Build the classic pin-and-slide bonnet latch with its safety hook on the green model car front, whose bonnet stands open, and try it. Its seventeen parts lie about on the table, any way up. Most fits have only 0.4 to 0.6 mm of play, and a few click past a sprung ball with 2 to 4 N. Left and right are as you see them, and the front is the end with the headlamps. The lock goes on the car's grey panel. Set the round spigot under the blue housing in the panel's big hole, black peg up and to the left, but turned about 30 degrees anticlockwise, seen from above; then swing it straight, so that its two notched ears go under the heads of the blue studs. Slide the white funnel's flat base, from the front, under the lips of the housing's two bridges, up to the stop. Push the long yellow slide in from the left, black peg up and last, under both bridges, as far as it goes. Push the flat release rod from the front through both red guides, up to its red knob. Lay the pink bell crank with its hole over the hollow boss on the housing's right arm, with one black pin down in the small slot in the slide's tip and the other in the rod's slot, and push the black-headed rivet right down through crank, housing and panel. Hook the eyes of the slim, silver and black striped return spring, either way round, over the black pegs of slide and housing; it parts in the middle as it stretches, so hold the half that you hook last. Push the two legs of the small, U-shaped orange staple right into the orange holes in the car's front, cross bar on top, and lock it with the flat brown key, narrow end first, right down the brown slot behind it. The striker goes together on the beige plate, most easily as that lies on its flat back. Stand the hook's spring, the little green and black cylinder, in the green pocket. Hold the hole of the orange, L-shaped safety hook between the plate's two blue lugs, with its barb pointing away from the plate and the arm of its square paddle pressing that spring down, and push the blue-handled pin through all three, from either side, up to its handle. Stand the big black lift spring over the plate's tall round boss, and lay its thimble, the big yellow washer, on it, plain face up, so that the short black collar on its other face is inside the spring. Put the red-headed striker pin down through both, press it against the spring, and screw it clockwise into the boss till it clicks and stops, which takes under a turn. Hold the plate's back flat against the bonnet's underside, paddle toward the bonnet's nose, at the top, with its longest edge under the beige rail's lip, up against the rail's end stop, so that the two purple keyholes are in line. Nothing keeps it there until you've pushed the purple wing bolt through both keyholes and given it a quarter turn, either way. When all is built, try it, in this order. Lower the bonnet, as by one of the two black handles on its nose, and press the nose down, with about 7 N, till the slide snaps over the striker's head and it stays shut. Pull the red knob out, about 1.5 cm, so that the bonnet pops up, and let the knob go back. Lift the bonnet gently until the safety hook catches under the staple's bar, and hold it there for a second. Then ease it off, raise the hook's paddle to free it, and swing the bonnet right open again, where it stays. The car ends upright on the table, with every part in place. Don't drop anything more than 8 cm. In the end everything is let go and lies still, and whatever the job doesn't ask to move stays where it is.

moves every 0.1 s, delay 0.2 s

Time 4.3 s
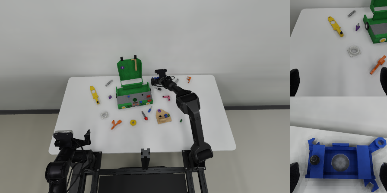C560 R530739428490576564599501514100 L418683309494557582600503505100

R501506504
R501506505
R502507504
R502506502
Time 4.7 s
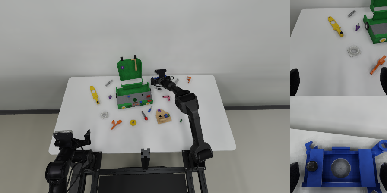C560 R530741431491575565599501513100 L418683309494557582600503505100

R503504499
R502502498
R502501498
R502501498498501500460
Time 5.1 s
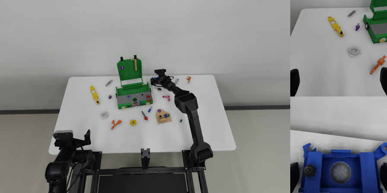C560 R530743432491575565599500514100 L418683309494557582600503505100

R502501498498501500460
R502501499499501500460
R501501499499501500460
R501501499499500500460
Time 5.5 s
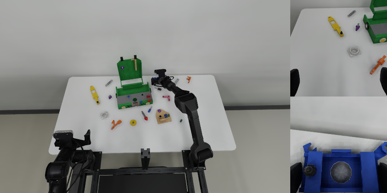C560 R530743432491576564599501513091 L418683309494557582600503505100

hold
hold
hold
hold
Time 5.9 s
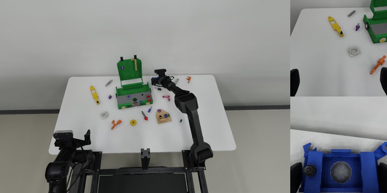C560 R530743432491576564599501513091 L418683309494557582600503505100

R501496499
R501491500
R501483500
R500476500
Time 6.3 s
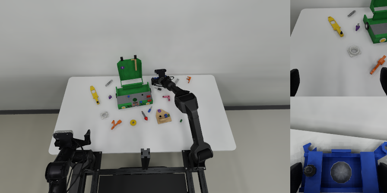C560 R530743431491577564599501513091 L418683309494557582600503505100

R504466491501499502490
R507458483502498504490
R517467464501498505490
R524481451501498506490
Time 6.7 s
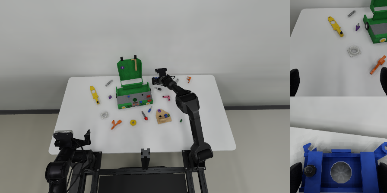C560 R532738428491579561599501513091 L418683309494557582600503505100

R529491443502499505490
R530494441503501505490
R530492442505502503490
R530491443505503502490
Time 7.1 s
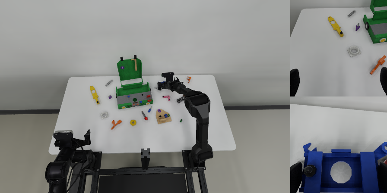C560 R541733411487580558599506513091 L418683309494557582600503505100

R531492443506504500490
R532494443506505499490
R533496442506506497490
R534498442505507496490
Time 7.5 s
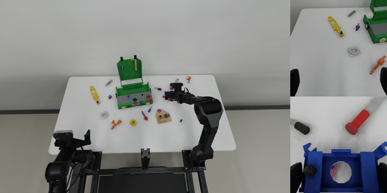C560 R552733389488580559599507510091 L418683309494557582600503505100

R530505449505506495490
R528511456505506495490
R517516475505504497490
R508518490505502498490
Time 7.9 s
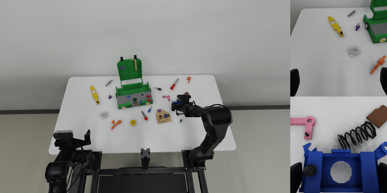C560 R563735369496579561600503503091 L418683309494557582600503505100

R502512500504500500490
R499506501503499500490
hold
hold
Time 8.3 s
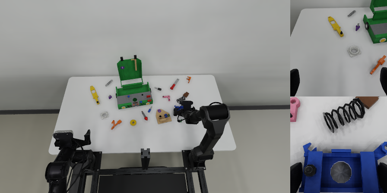C560 R567740364500578563600501500091 L418683309494557582600503505100

hold
hold
hold
hold
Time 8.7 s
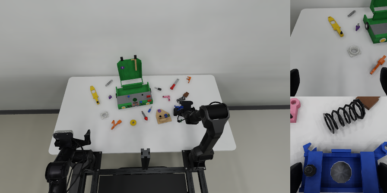C560 R567740365500577564600501500091 L418683309494557582600503505100

hold
hold
hold
R500503500
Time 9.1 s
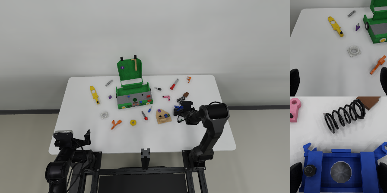C560 R567740365499577564600501500091 L418683309494557582600503505100

R499506500
R499506500501500500490
R499506501
R498506501502499500490
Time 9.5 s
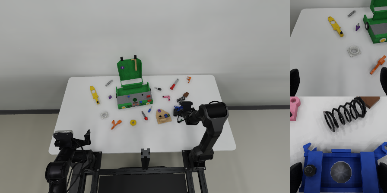C560 R567741364499577564600501500091 L418683309494557582600503505100

R498505501
R499502501
R499503499
R500503498
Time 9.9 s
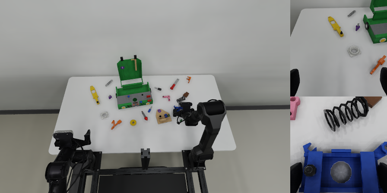C560 R566743365499575566600501501091 L418683309494557582600503505100

R500503498
R500503498
R500503498
R500503498
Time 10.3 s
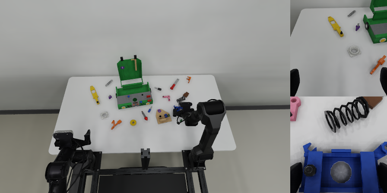C560 R566743365499575567600501501091 L418683309494557582600503505100

R500502498
R500502498
R500502498
R500502498
R500502498
R500502499
R500502499499500500514
R500502499499500500509
R500502499499500500507
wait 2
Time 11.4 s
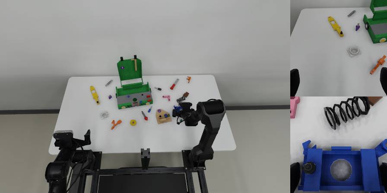C560 R566744365499575566600501501097 L418683309494557582600503505100

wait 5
R500495497 L512489509497510501500
R500491494 L523479519495519503500
R500486489 L536469530494528504500
R501480488 L545464536495532504500
R500467493502501502500 L552466540495534503500
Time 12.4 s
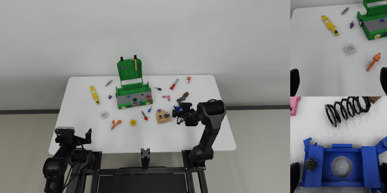C560 R566743363498577564600501501098 L421680312502562579600505493100

R499456499502502503500 L556469542496534503500
R498445512501502505500 L560475543496533502493
R497439525500502506500 L562480543497530501493
R499432528500502507500 L564487540497529501493
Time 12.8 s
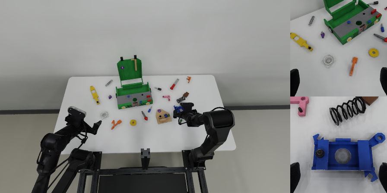C560 R565734359497578562600503501098 L437671324528569567589508455098

R502428523500502506500 L566491538498528500500
R504426512500501505500 L568497534498526500494
R506426504500501504500 L569502532499525499500
R508426494500501502500 L569508528499523499494
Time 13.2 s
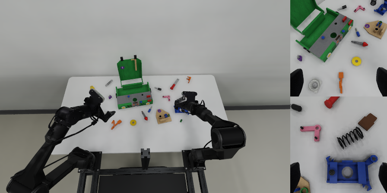C560 R564714366492580559599510500098 L457668337546573550569506428089

R509427488500501501500 L570512525499522499500
R510429481 L570516520499521499495
R510431475501501500500 L570519517499520498500
R510436471501501500500 L569523514499518498494
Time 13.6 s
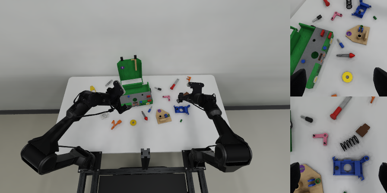C560 R565693364489582556599513500098 L480673346556576533548503412082

R509441469501502500500 L568526512500517498495
R507460480 L567529509500516498494
R504476491503501499500 L566532507500515498500
R503487500504501499500 L564535506500514499494
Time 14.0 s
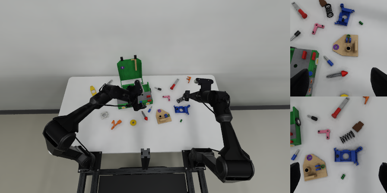C560 R568675354489584553599513500098 L501683351561577518528501404074

R503489502505501500500 L563537505500513499500
R502488503505501500500 L561539506500511498494
R502488503505501500500 L559540508500510498500
R502490503505501500500 L556541515500507498500
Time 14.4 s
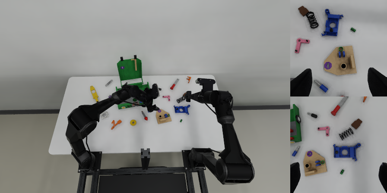C560 R568673352490585552599513499098 L522697353562578507511500401067

R501493503504501500500 L553542521500505498500
R501496503 L547545523500503498500
R500498503 L543548522
L535545513
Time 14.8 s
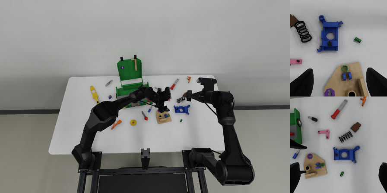C560 R569670353490583555599513499098 L539713358563578502503499400064

L528540504
L517523499
L511507499
L507496500
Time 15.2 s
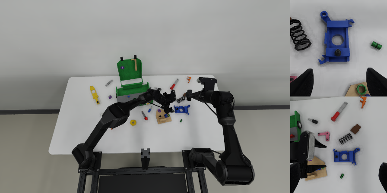C560 R569670353490582556599513499098 L549730363562578500502499400064

L506492501
L505493501
L505494500
L505495500
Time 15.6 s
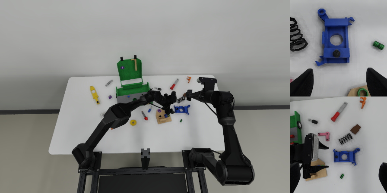C560 R569670353490582556599513499098 L550731363562578500501499400064

L503497500
L502498500
hold
hold
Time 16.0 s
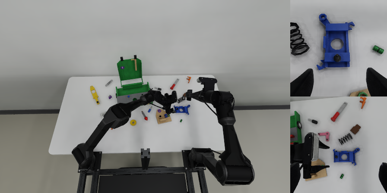C560 R569670353490582556599513499098 L551730363564577500502499400064

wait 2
L505507500
L511512501
L514516501500501501500
L512518500
L508516499
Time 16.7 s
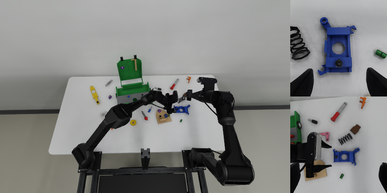C560 R569670353490582556599513499098 L554731364565576501502500400064

L505514499
L504512499
L503510499
L502510498
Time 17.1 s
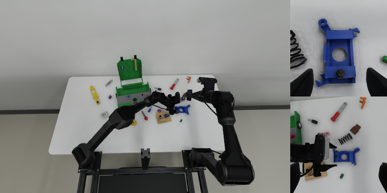C560 R569670353490582556599513499098 L558736364565576501501500400064

L502510498
L502510498
L501508498
L499506498
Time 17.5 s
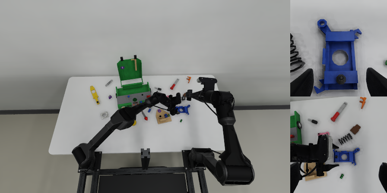C560 R569670353490582556599513499098 L560738364565576501501500400064

L497504499
L497503499
L497503499499500502460
L497503499499500502460
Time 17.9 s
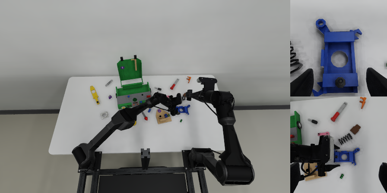C560 R569670353490582556599513499098 L561739364565576501501500400064

L497503499499500501460
L498503500500500501460
L498503500500500501460
L498502500500500501460
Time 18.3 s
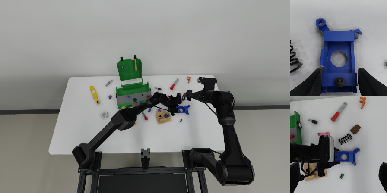C560 R569670353490582556599513499098 L560739364564577500501499400043

L498503500
L499502499
L498502500
L499502500
L499502500
L499502500
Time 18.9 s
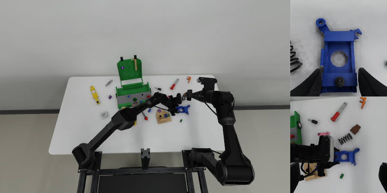C560 R569670353490582556599513499098 L560739364564577501501500400043

L499502500
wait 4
L499496500
L500491500
L500484499
L501476500
L491466502500498499490
L483455505501496497490
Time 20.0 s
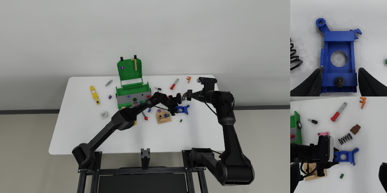C560 R569670353490582556599513499098 L559739364562578500502499400043

L465457511502490496490
L453462517503486494490
L444470520504484494490
L440475522504483494490
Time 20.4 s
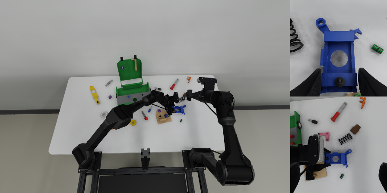C560 R569670353490582556599513499098 L549732362559581500506496400043

L440476521504483494490
L440477521505483495490
L441477520505483495490
L440478521505482496490
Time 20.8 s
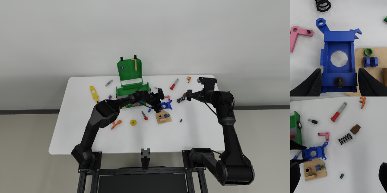C560 R569670353490582556599513499098 L527728366558580511524496403043

L439478521505482496490
L438479521504483496490
L436481521504483497490
L435483521504482498490
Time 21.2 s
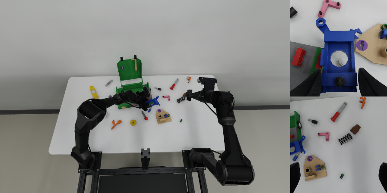C560 R569670353490582556599513499098 L506724369556580522540497409043

L443491519505484498490
L452500518505487498490
L472509514504492498490
L487513511504495498490
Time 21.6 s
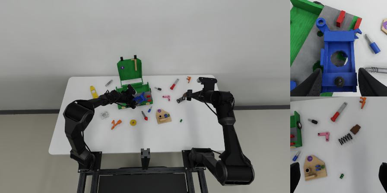C560 R569670353490582556599513499098 L484723373552579533556498417043

L498507509504497499490
L500502507503498499490
L501496507502498499490
L501496506
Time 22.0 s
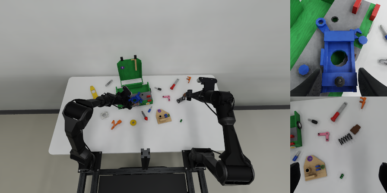C560 R569670353490582556599513499098 L479728375551578537560499420043

L500496506
L500496506
L500497505
L501497505
L501497505
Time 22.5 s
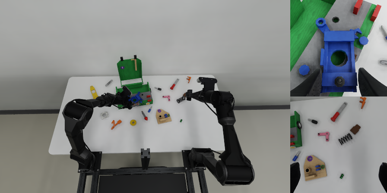C560 R569670353490582556599513499098 L479728375551578537560499420043

L501497503
L501498501
hold
hold
